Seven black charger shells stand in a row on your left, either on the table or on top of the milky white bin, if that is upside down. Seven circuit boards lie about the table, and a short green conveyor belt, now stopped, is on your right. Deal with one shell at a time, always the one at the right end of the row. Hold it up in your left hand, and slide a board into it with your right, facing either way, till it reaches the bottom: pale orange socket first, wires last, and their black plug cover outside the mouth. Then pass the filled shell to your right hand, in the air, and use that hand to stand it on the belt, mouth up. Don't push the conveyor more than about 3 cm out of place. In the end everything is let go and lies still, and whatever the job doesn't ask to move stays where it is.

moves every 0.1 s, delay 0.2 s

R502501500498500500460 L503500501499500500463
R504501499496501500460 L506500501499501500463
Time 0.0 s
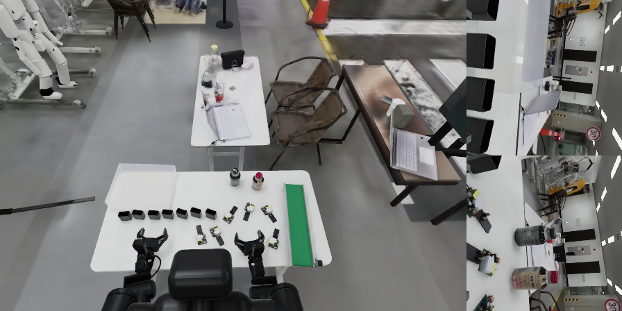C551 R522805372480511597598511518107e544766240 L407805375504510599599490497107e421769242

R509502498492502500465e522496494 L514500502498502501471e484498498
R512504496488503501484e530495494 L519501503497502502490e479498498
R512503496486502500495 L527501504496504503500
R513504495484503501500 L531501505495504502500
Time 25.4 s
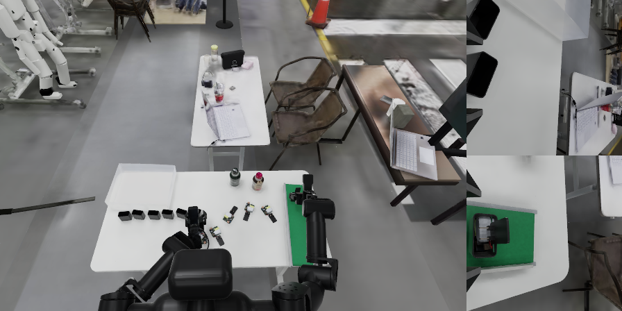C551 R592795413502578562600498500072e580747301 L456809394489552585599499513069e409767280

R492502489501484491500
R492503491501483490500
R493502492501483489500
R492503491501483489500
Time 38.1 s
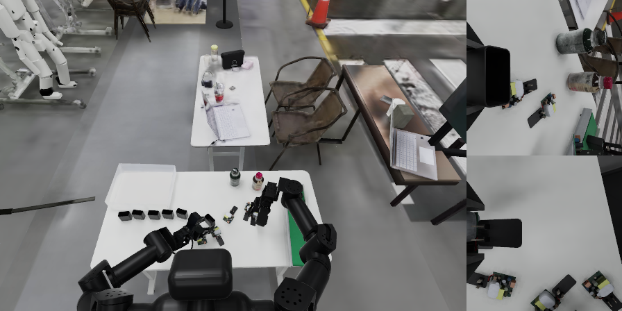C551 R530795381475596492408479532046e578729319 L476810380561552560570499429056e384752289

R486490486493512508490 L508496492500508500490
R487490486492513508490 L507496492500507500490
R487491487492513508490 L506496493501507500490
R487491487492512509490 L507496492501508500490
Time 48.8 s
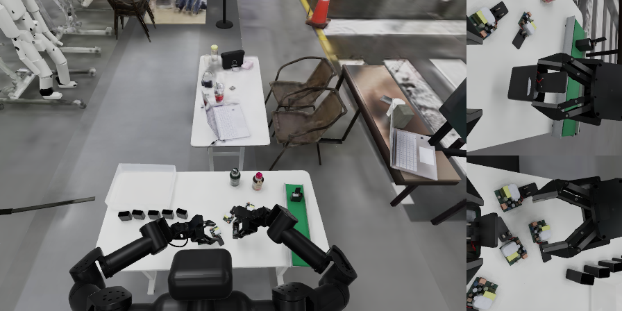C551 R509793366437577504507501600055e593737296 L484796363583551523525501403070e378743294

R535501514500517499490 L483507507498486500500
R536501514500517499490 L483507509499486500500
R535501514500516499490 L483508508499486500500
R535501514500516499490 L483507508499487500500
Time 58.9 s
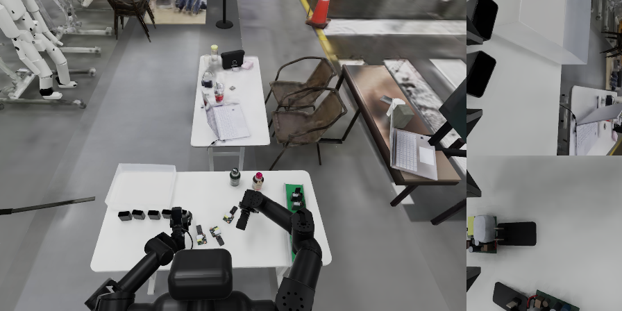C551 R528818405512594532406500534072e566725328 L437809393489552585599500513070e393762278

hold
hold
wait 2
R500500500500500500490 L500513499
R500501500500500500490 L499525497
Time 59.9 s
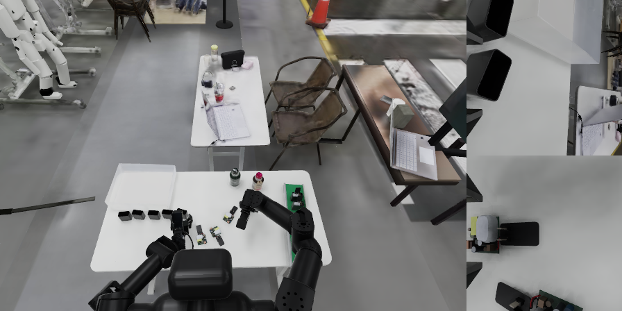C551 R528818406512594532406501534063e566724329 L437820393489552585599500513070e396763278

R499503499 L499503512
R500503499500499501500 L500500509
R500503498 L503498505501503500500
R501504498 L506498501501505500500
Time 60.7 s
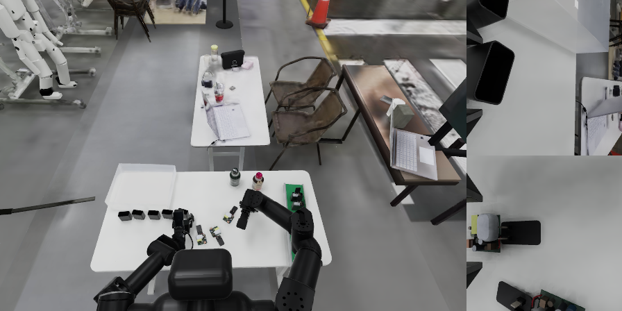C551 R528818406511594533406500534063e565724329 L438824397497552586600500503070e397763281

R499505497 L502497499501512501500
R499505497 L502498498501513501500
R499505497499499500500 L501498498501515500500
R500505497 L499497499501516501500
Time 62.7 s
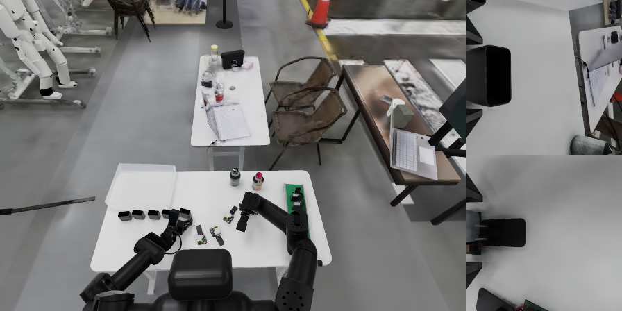C551 R527825406511594532406500533063e562727329 L440823396524551582596500472070e388757282

hold
R500500500500500500460 L500500500500500500460
R500500500500500500460 L500499500500500500460
R500500500500500500460 L500499500500500500460
R500500500500500500460 L500500500500500500460
R500500500500500500460 L500500500500500500460
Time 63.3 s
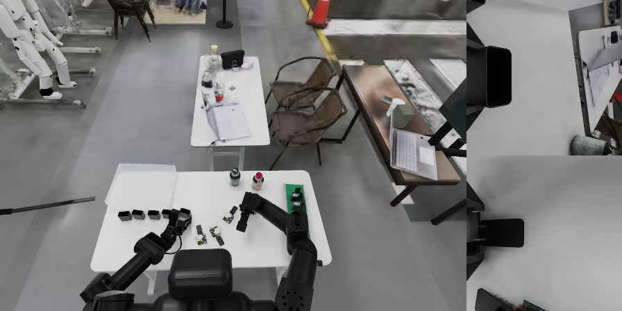C551 R527825406511594532406500533046e562727329 L440823396524551582596500472055e388757282

R500500500500500500460 L500500500500500500460
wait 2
R500496500 L500496499
R500492500 L500492497
R499484499499501502490 L501487493500502500490
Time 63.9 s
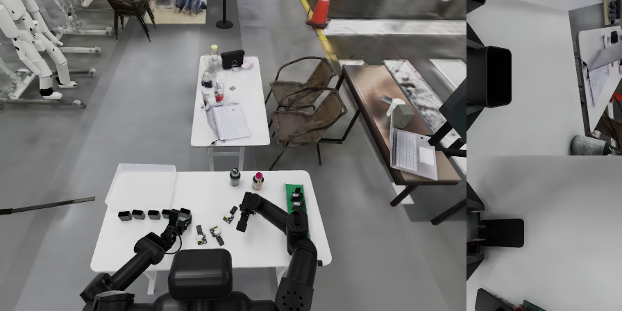C551 R527825405511594532405500533046e563727329 L440822396525551582596500471055e387757282

R498476500499502503490 L503484490499503500490
R496472498498504506490 L506485489499505500490
R494472494496506508490 L509487489500506500490
R493475491494507510490 L512491488500508500490
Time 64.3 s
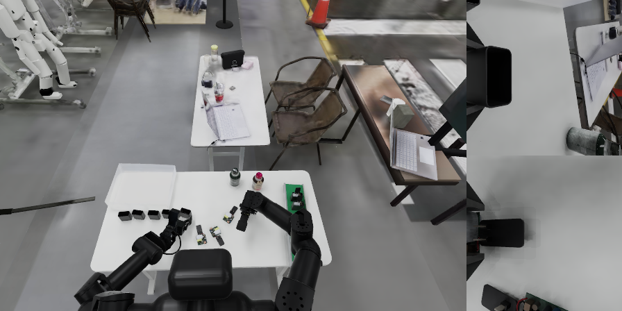C551 R526819402508596528407497536046e567725328 L442816393528551581594500467056e383755281

R491477489493508513490 L515494487500509500490
R491478487492509513490 L516495488500510501490
R492480485491509513490 L517495488500511501490
R491482484491509513490 L517495488500511500490
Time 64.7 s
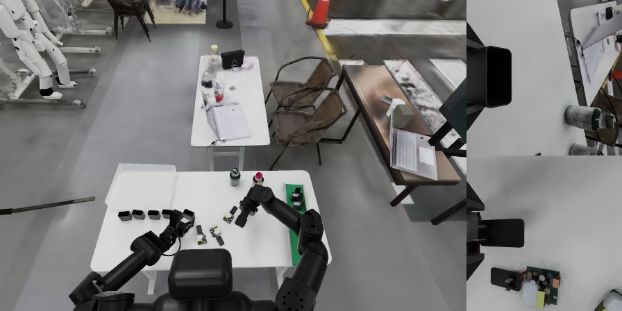C551 R523810397494599516413487547046e573723326 L449813388538552577590500456056e380753281

R492482484491509513490 L518496488500512500490
R491483484492509513490 L518496488500512501490
R491483484492509513490 L517495489500511501490
R491483483491509513490 L518495489501511500490
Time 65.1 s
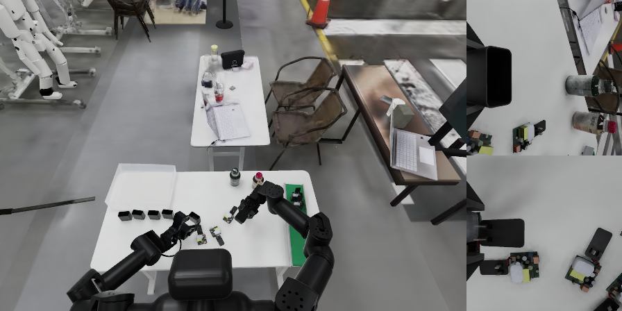C551 R519803390477597504423479560046e579723322 L457812383551552569581500441056e379751282

R492482483491509513490 L518495489501511500490
R492482483491509513490 L518495488500511500490
R492483483491509513490 L517495489500511500490
R491483483491509513490 L517496489500511500490
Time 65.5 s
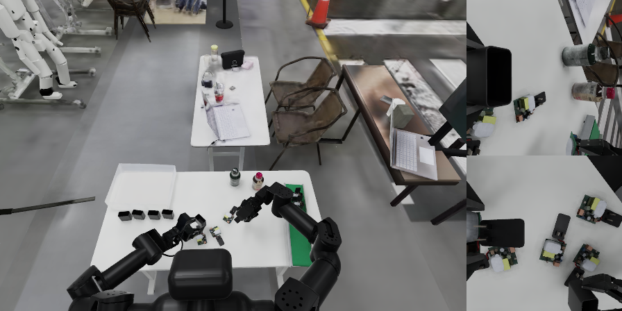C551 R515796382459591494436475573046e584723317 L465810379561551560570500429056e379750284

R492482483491509513490 L518495488500511501490
R492482483491509512490 L519495488500511501490
R492483483491509512490 L520494488501512500490e505502505
R491483483491509513490 L519495489500512499490e506503505
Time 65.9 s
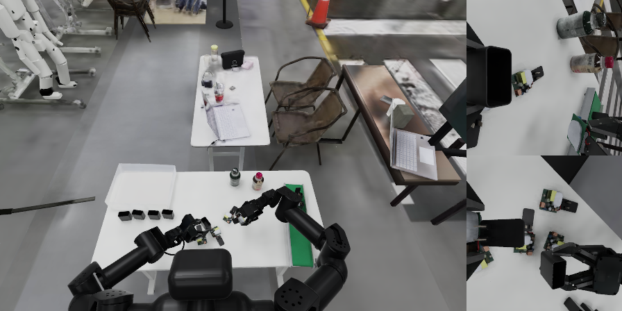C551 R511788375442580489451477584046e590724312 L472808374570552549557500418056e379749287

R492483483491509513490 L519495489500511499490
R492483482491509513490 L518496490500511500490
R491483482491509513490 L519495489500511500490
R491484483491508513490 L519495490501511500490
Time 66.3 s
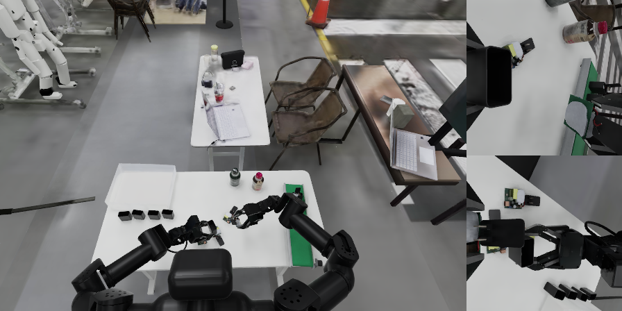C551 R507781368426566487467481593046e595724306 L480806369578552536542499409056e381749289

R490485484491508513490 L519496489500511500490
R488490487491509512490 L518496489500510500490
R487494490492508511490 L516496491501509500490
R490497493494505507490 L511497494500507500490
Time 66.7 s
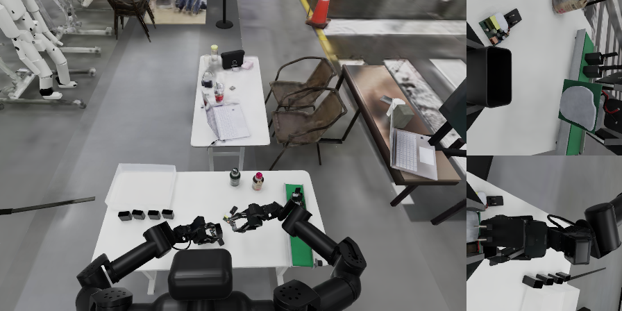C551 R503775362414549490483490598046e599725300 L488804364583551523527500404056e384749293

R492499496496503505490 L509498495500506500490
R492499499497503505490 L508498496500505500490
R492500499497502504490 L508498496500504500490
R493500499498502503490 L507498497500504500490
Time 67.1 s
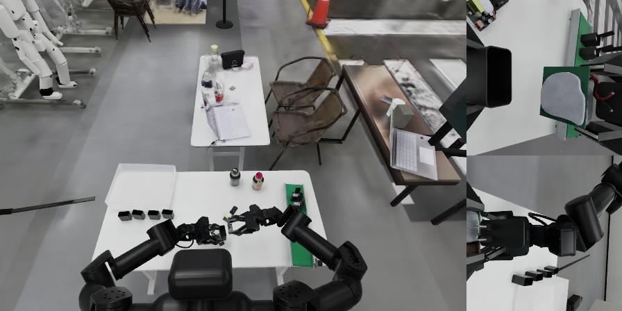C551 R499774360409541492489496599046e599726298 L492803361584551515518500402056e386749296

R494499500498502503490 L506499496500504500490
R493499499498502504490 L506499497501504500490
R493499500498502504490e496509497 L507499496500504500490
R496500500498501502490 L505499498
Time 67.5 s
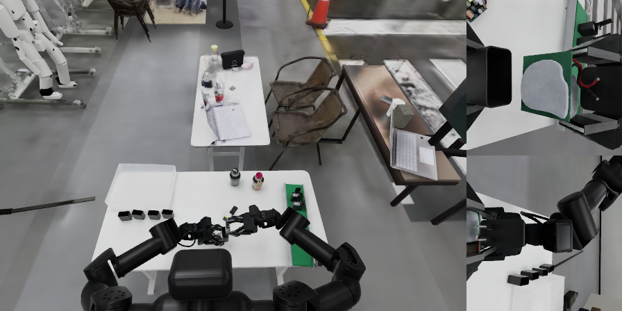C551 R497775359407536493492499600046e598728297 L495803360585551511512500401056e387749298

R498500500
hold
hold
hold
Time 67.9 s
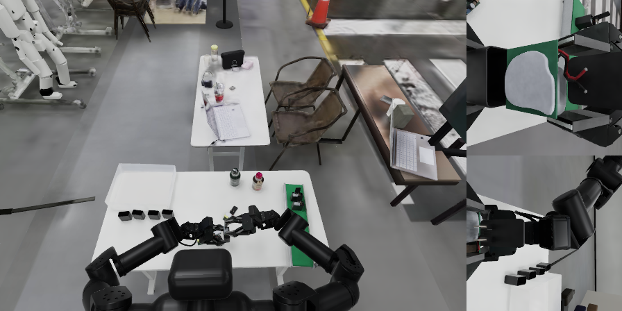C551 R496775359406535494493500600046e597730297 L496802360585551509511500401056e388749298

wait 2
R500503501500498500490
R500506501500496500490
R500506502501496500490
R501505503501496499490
R501505503501497499490
R500505502
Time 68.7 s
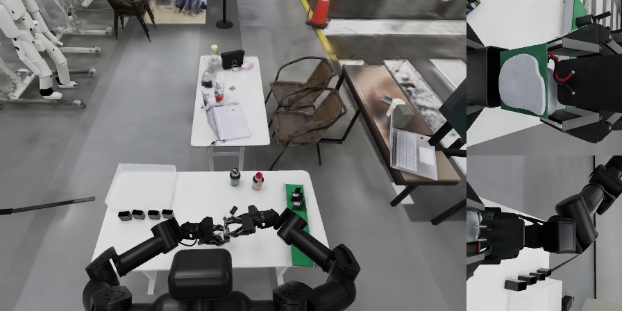C551 R496778359407535488487501599046e595732298 L496802360585551509511500401056e388749298

R499506501
R499507500
R500508499
R500509499
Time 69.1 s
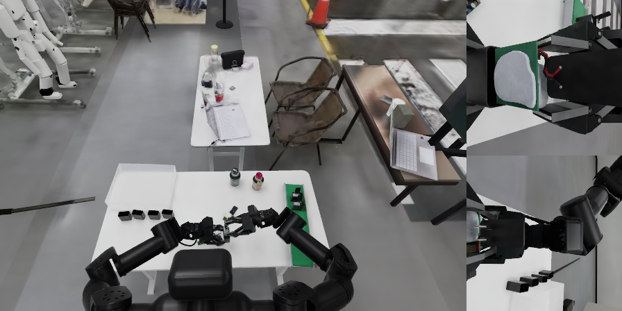C551 R496780360407536488487499599046e594733299 L496802360585551509511500401056e388749298

R500509499
R500508499
R500508499
R499508499
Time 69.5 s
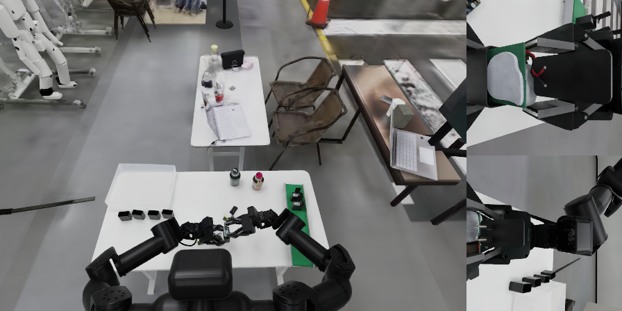C551 R496783360407536488487500599046e593734300 L496802360585551509511500401056e388749298

R499509499
R500509499
R500509499
R500505499
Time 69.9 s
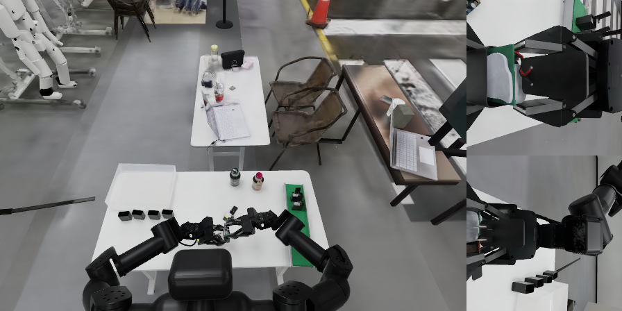C551 R496786360407536488487500599046e592736300 L496802360585551509511500401056e388749298

R500502498
hold
hold
R500500499500500500531
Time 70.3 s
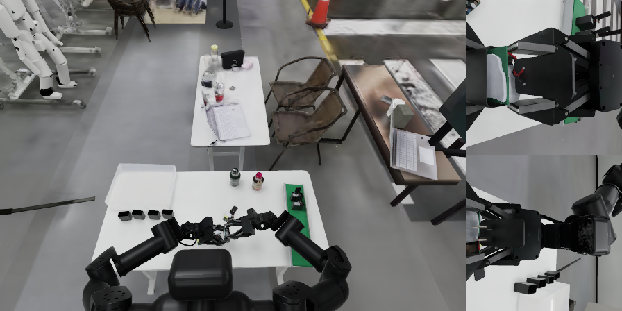C551 R496787360407536488487500599046e591736300 L496802360585551509511500401056e388749298

R500500499500500500531
R500501499500500500527
R501501500500500500509
hold
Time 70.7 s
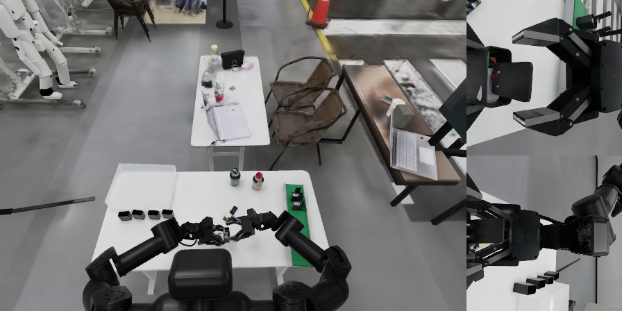C551 R496787359407535487486500599074e591736300 L496803359585552509511499401056e388749298

hold
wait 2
R499500500500500496500
R499500500501500492500
R498499502502500488500
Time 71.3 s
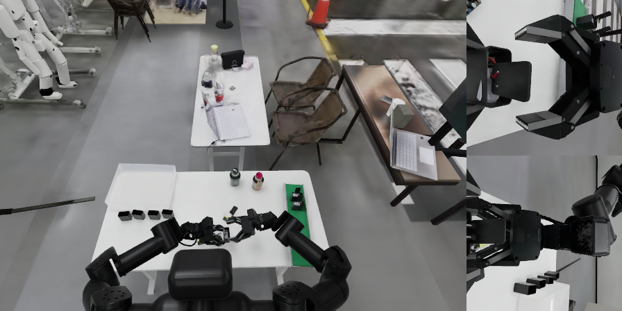C551 R496788359408538487487501599075e592736300 L496803359585552509511499401056e388749298

R498502503502501485500
R496502503503500484500
R496502502503500484500
R497498502502500491500
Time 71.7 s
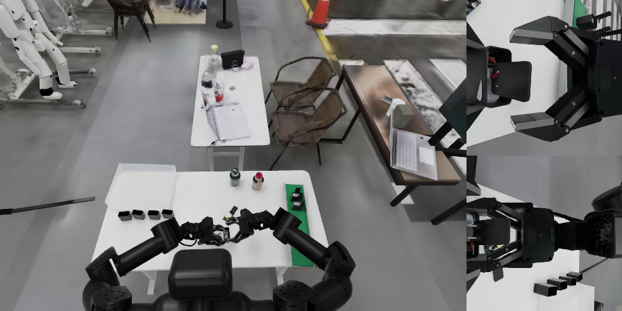C551 R496791359418556489488501599075e593732302 L496803359585552509511500401056e388749298

R497499502502499492500
R499505502501500487500
R495500502502500490500
R495499502502499492500
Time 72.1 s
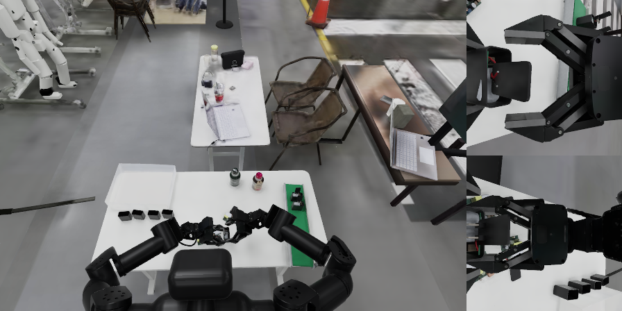C551 R496794359429570491489502599075e593729305 L496802359585552509511500401056e388749298

R497503501502500489500
R495501501502500492500
R495496501
R498497502
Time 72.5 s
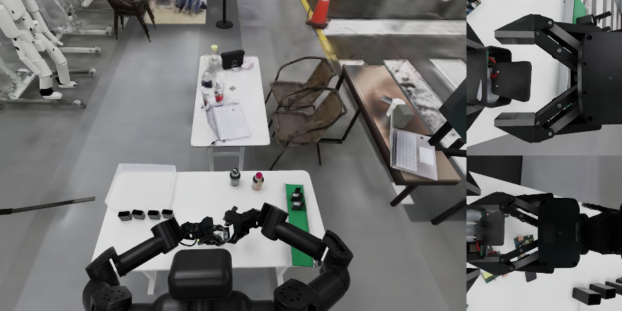C551 R495795359439579493489501599075e591728308 L496802359585551509511500401056e388749298

R498497502
R499498502
R499498502
R499498501
R499498501
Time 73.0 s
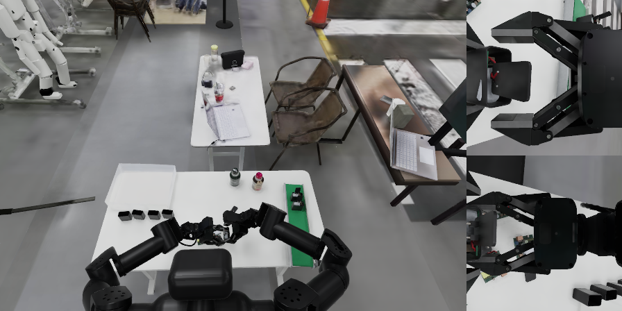C551 R495795360439579493489500599075e591728309 L496802359585551509511500401056e388749298

hold
hold
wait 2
R500500500500500500460
R500500500500500500460
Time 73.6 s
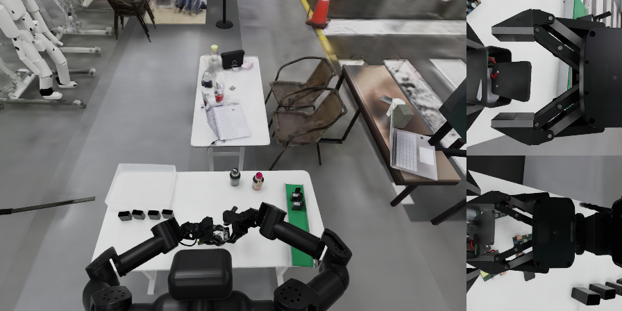C551 R494794360439579493489500599075e591728309 L496802359585551509511500401056e388749298

R500500500500500500460
R500500500500500500460
R500500500500500500460
R500500500500500500460
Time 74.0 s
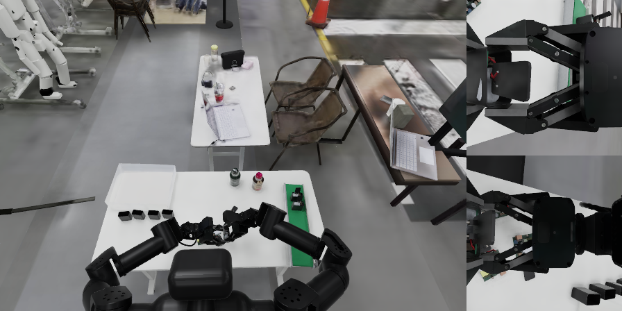C551 R494794360439579493489500599056e591728309 L496802359585551509511500401056e388749298

hold
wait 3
L499500500500500500516
L498499500500500500516
R504500500 L491495499500500500513
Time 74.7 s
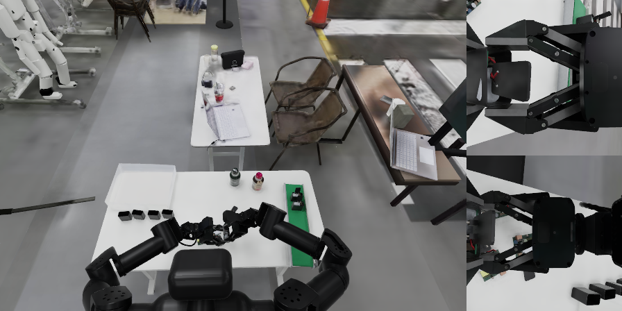C551 R494794360439579493489500599056e591728309 L496802359585551509510500401061e387749298

R508499501 L485493499
R518499503500503500490 L477493502500497501500
R525499505500506500490 L472493503500494501500
R531501507499510500490 L471497505500491501500
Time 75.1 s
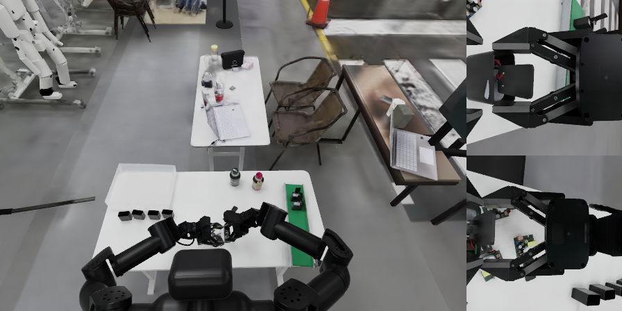C551 R497794361438579494490500600056e593727307 L492799359586551510512500401069e384747296

R534502507499513500490 L473501506500489501500
R537502509500516499490 L474505507499487501500
R537502509499518499490 L474507509499485501500
R536502509499518500490 L475507510499485501500
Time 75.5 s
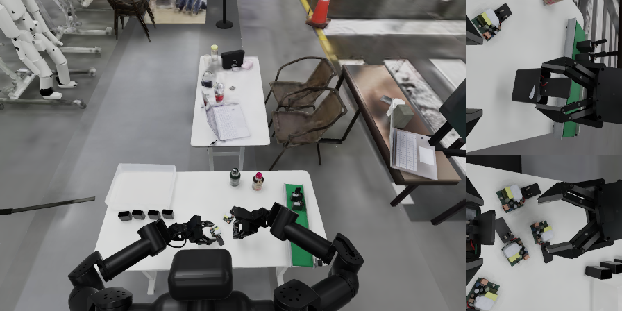C551 R510793365438579505508500600056e598723301 L481797363583551524527501404069e377745291

R536503509500518500490 L475507509499485500500
R537504509500518499490 L475508510499484500500
R537503508499518499490 L475508509499484501500
R537503509499518500490 L476507509499484501500
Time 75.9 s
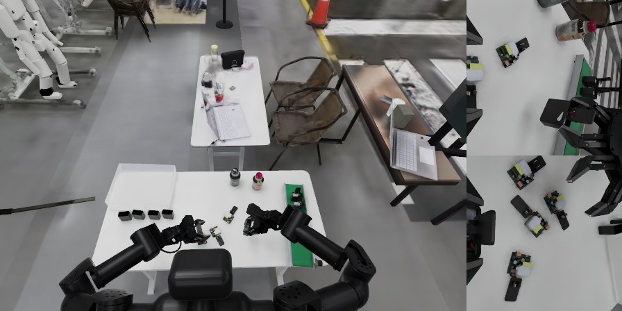C551 R524794371442579521534499594056e604720294 L471799368575551542549500413069e373744285

R537503509499518500490 L475508509499484501500e497504483
R538503509499518499490 L475509508499485500500e498505483
R538503510500518499490 L476508508499485500500
R538503510500518499490e504498488 L476507509499484500500
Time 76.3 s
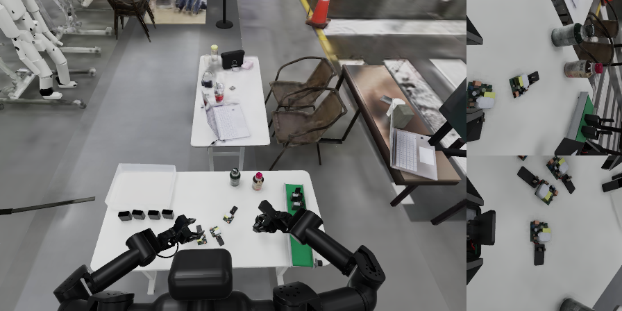C551 R538794376449579535557500582056e607717289 L462801372563551559568501426069e372745280

R538503509499518500490e504499489 L476507509499484500500
R537504509499518500490 L476507509499484500500
R539504509499518499490 L477507509499485500500
R538503509500518499490 L478506510499485500500
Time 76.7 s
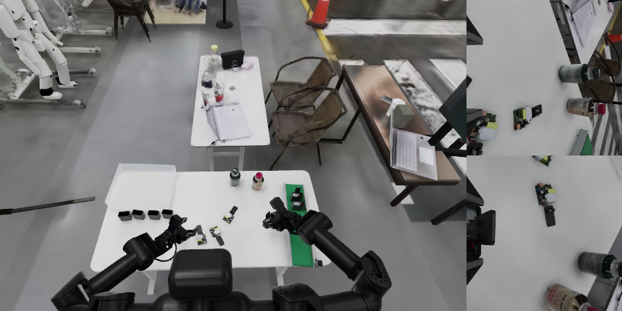C551 R552794381460579547576500564056e609715286 L451803377548551572583500445069e372747275

R538502510500518499490 L476507510499484500500
R537503509499518500490 L476507510499484500500
R538502510500518500490 L477508509499484501500
R538502509500518499490 L477507510500484500500
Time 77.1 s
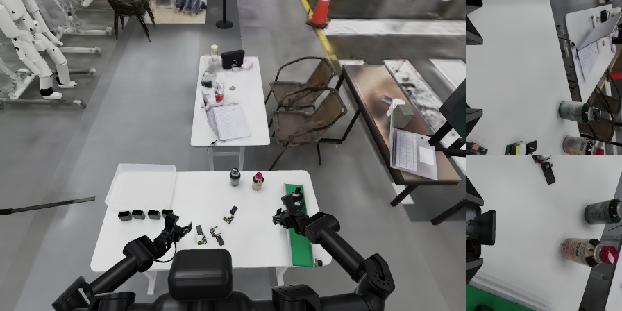C551 R566795386474579556590500543056e609714284 L442804381530551580594500465069e373749273

R538503509499519499490 L477507510500485500500
R537504509500518500490 L476509509499484500500
R534506509500517500490 L478507510499484500500e515513495
R521506504499511500490 L487506505499491500500e511510495
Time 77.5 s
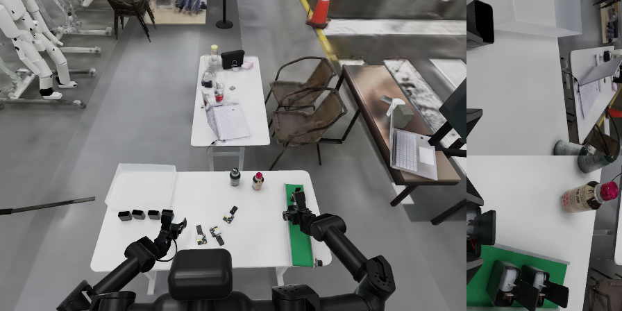C551 R580795391490579561598500517056e609715284 L432806385510551586599500488069e377753271

R516506504500509500490 L488505504499493500500
R518507505500510500490 L485506505499491500500
R519509504500510500490 L487506505499491500500
R514507503500507500490 L491505503499494500500
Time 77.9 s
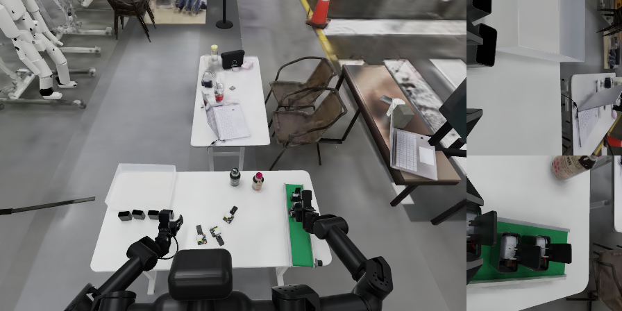C551 R589797394500579561600499501056e608717285 L426807388498551586600500502069e381756271

R508509500499504500490 L491504503500494500500
R504510499 L490503503500494500500
R502510499 L492504503499495501500
R502510498 L492504502499495501500
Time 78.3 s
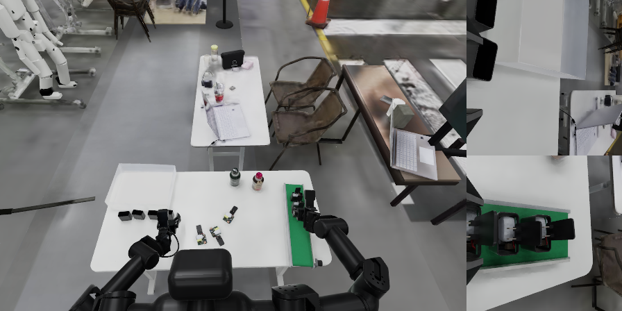C551 R592799395504579561600499495056e607719286 L422808390491551586599500511069e383758271

R502511498 L493503503500496500500
R502511498 L493503503500496500500
R501510498 L493503502499496500500
R501507497 L496502501
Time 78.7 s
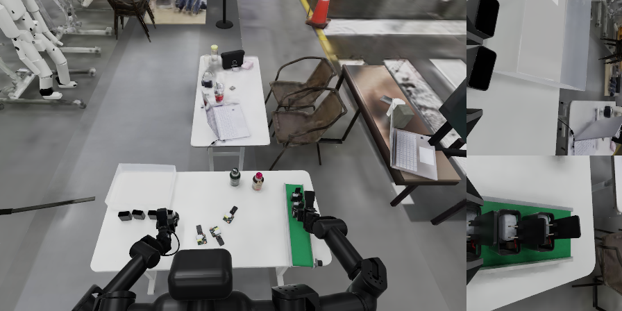C551 R593802396504579561600499495056e607720286 L419808391485551585598500517069e385759272

R501504497 L498502500
R501503498 L499503499
R501502498 L499503499
R501502498
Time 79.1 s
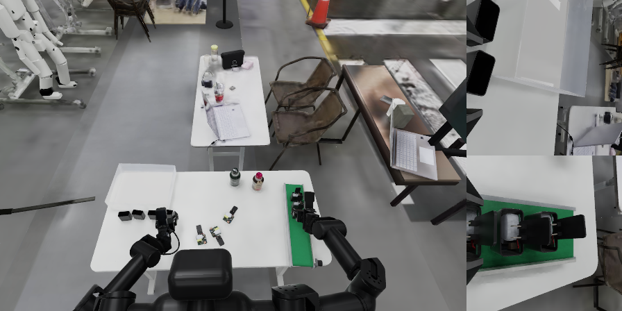C551 R593804395504579561600499495056e606721287 L418808391484551584598500519069e386759272

R501502498
R501502499
R501501499
R501501498500500500518
R501501498500500500518
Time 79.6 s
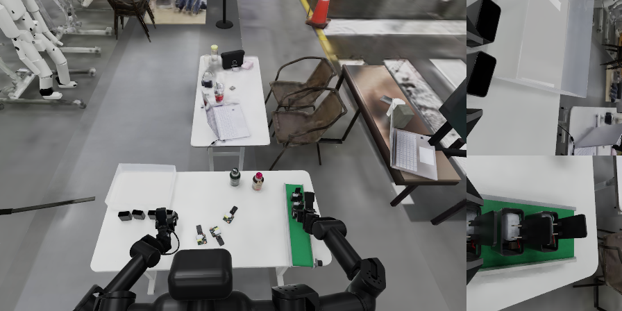C551 R593804395504579561600499495056e606721286 L418809391483552584598500519069e386759272

R501496496500500500516
R500489495500500500505
R499483490
R498480485
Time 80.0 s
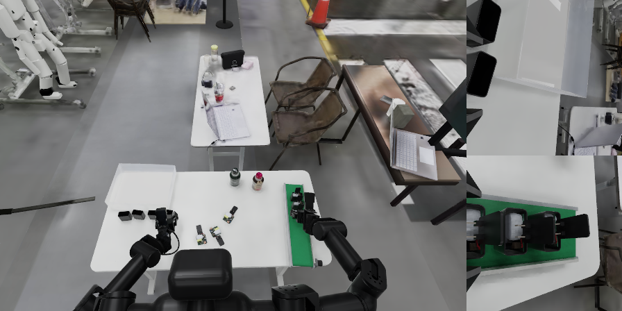C551 R593803394504579561600500494072e607719285 L418809391483552584598500519069e386759272

R493483483
R488488484499501500500
R478497488497503501500
R473502494497504501500
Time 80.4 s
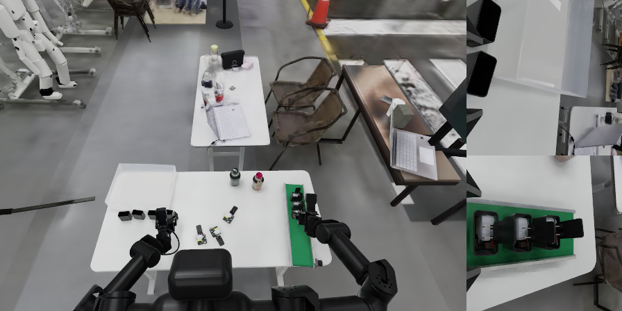C551 R590796387504580560600500493072e610714282 L418809391484552584598500519069e386759272

R465506499497504502500
R462506502497504503500
R461505504497504503500
R462505504497504502500
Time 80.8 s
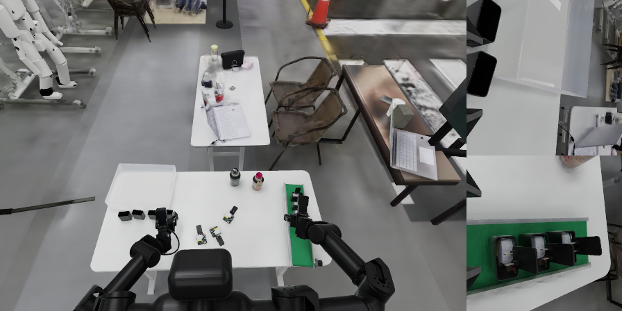C551 R579799384508583555599500486072e608718283 L418809391484552584598500519069e386759272

R461505504497504502500
R461505505497505503500
R462506505498505503500
R463506505498505502500
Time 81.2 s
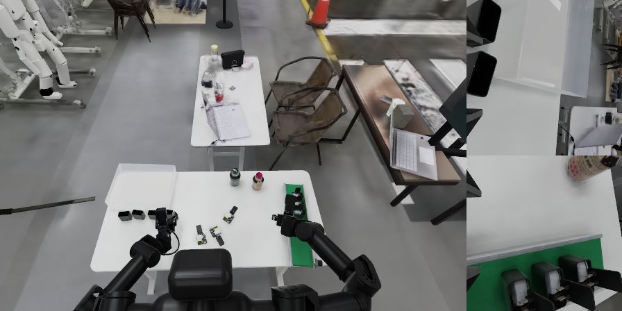C551 R565803384510587549598501479072e602728288 L418809391484552584598500519069e386759272

R463506504497505502500e477527513
R463505506497505503500e475526514
R464507507496505503500
R465508509496505502500
